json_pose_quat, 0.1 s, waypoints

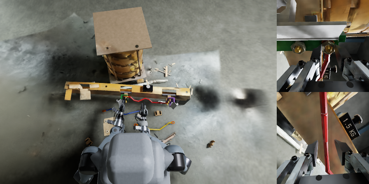R 432 -89 274, 100 -4 0, -2 -52 85, 35. L 461 78 343, 97 -23 0, 0 1 100, 25. Camera 57 -22 1546, 36 -2 -93, -2 -100 1
{"right": {"position": [0.432, -0.089, 0.274], "rotation": [0.358, 0.622, 0.336, 0.610], "gripper": 0.035}, "left": {"position": [0.461, 0.078, 0.343], "rotation": [0.556, 0.553, 0.441, 0.436], "gripper": 0.025}}

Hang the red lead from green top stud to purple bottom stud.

{"right": {"position": [0.432, -0.088, 0.274], "rotation": [0.358, 0.620, 0.335, 0.613]}, "left": {"position": [0.462, 0.079, 0.343], "rotation": [0.554, 0.554, 0.442, 0.437], "gripper": 0.040}}
